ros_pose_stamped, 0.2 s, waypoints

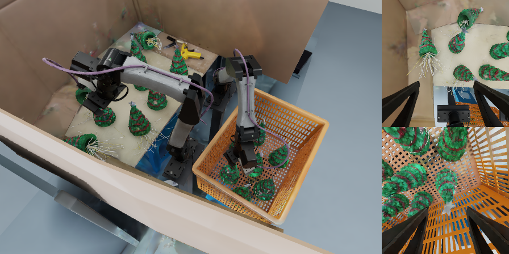R -216 88 -35, 0 0 -100, 58 82 0, 63. L 278 258 301, 44 -1 -90, 1 -100 1, 90. Camera -235 586 968, 24 -48 -85, -89 -45 0
right_pose: {position: {x: -0.2157, y: 0.0876, z: -0.0354}, orientation: {x: 0.302, y: 0.953, z: -0.001, w: 0.002}}
right_gripper: {position: 0.0628}
left_pose: {position: {x: 0.2776, y: 0.2585, z: 0.3008}, orientation: {x: 0.974, y: 0.004, z: 0.227, w: 0.004}}
left_gripper: {position: 0.0896}

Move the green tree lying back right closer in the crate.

right_pose: {position: {x: -0.2166, y: 0.0945, z: -0.0849}, orientation: {x: 0.301, y: 0.953, z: 0.006, w: -0.008}}
right_gripper: {position: 0.0624}
